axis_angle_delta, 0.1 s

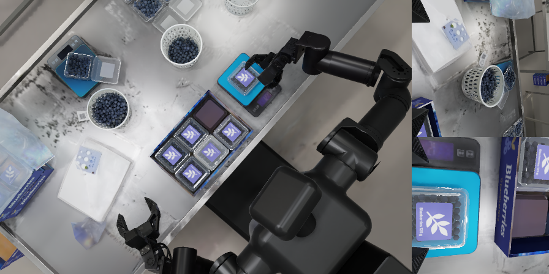R 351 -349 121, 17 37 -91, 98 -1 18, 103. L 375 339 291, 79 -21 -58, -26 -96 -1, 103. Camera 293 28 1456, 4 -4 -100, -75 -66 0

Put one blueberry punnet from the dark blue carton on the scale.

right position: -0.2 0.0 0.0; rotation: -0.16 0.91 0.39 0.2; gripper: 10.3
